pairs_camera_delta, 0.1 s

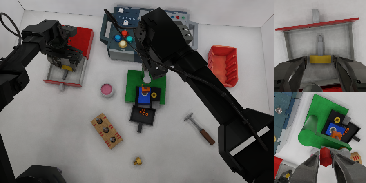R 29 -82 598, -1 30 95, 34 90 -28, 18. L -291 -100 810, -8 50 86, -97 -25 6, 57. Camera 774, 1 -29 -96

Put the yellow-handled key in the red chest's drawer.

R: position x=+6 y=+1 z=+2 rotation rx=+0.5 ry=-0.4 rz=+0.0 grip=-18 | L: position x=+0 y=+0 z=+0 rotation rx=+0.1 ry=+0.0 rz=+0.0 grip=+1
